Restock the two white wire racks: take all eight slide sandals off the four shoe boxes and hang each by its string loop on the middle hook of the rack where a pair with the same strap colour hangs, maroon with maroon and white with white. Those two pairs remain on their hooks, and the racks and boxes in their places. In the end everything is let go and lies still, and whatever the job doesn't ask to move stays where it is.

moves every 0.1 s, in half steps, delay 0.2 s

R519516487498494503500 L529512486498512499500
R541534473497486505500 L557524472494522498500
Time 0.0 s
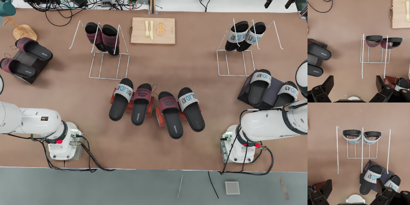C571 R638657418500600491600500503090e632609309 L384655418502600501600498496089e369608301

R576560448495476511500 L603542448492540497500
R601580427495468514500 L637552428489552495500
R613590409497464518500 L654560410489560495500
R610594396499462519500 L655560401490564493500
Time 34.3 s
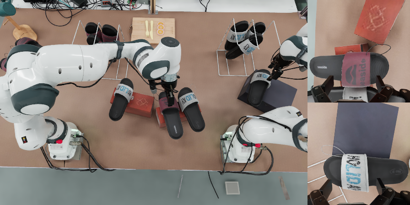C571 R667731374495599486466486407090e653612276 L521723331505596473484528595089e410621309

R506518509 L508516499
R506512512 L509510501
R508510513 L510508502
R508510513 L510508502
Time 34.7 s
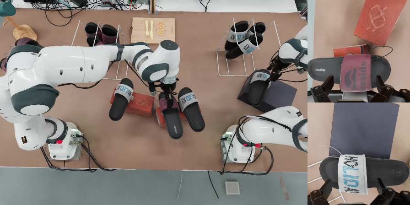C571 R666733373495599486466485407090e653612276 L520725330505596473484528595089e410621309

R507528507 L510526497
R506546502 L511542491
R505560496 L512556486
R502562494 L510560483e530518489
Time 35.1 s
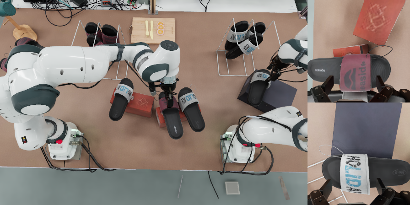C571 R666734374495599488466487407090e653612277 L521726330505596473486528595089e410622309

R502546497497500498460 L508544486497500500460e522514489
R500526500497498498460 L504524491499500502460
R500512503498498499460 L502508497500500500460
R501504506500498500460 L502498501498500499460
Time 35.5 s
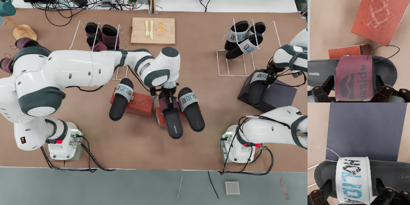C571 R667742373496599488464487408081e652611281 L522734328504596472486528595080e413624309

R499502504500498500460 L502498501498500499460
R499502504500498500460 L502498501498500499460
R499502504500498500460 L502498501500500500460
R499502504500498500460
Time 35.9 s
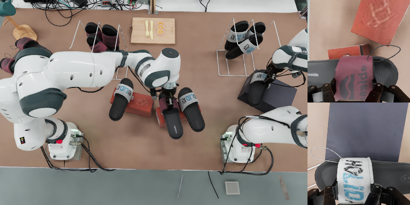C571 R667743373496599488464487408060e652611282 L522735328504596472486528595067e414624308

hold
hold
hold
hold
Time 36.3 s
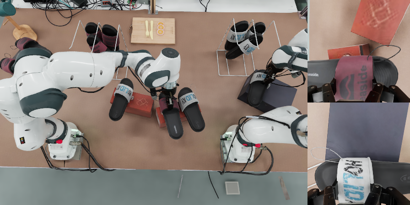C571 R667743373496599488465487407059e652611283 L522735328504596472486528595067e414624308

R503468502 L498466499
R503438502 L496436499
R503392500 L486392495
R498354496 L473356493
R496372492e503520412 L470378494
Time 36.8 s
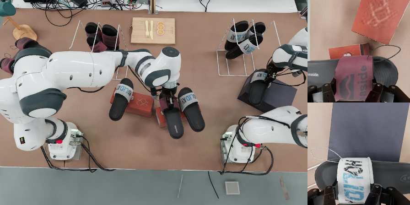C571 R667741374497599487465487407059e652611282 L523732328505596472487528595067e413623308

R495406487505504503490e503516423 L473418496
R492448480504506505490 L477462498502496504490
R489472478501506506490 L483494500503496507490
R486480478499504504490 L486504500503496507490
